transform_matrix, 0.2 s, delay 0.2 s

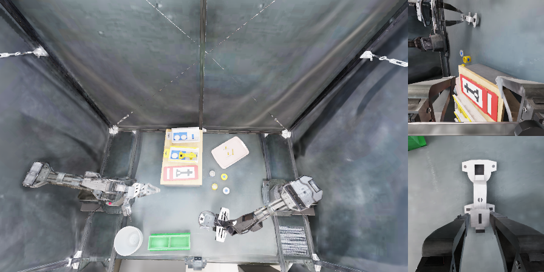R -140 -81 44, 10 42 -90, 97 -23 1, 24. L -6 222 179, 0 -81 -58, 0 58 -81, 62. Camera -164 1 1135, 44 -2 -90, 1 -100 3
right matrix: 0.203 0.974 0.102 -0.140 0.880 -0.227 0.417 -0.081 0.429 0.005 -0.903 0.044; gripper: 0.024
left matrix: -1.000 -0.004 0.003 -0.006 -0.005 0.581 -0.814 0.222 0.001 -0.814 -0.581 0.179; gripper: 0.062

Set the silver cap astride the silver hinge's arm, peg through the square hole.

right matrix: 0.223 0.968 0.113 -0.138 0.881 -0.250 0.401 -0.083 0.417 0.010 -0.909 0.039; gripper: 0.000
left matrix: -1.000 -0.004 0.003 -0.006 -0.005 0.582 -0.813 0.222 0.001 -0.813 -0.582 0.179
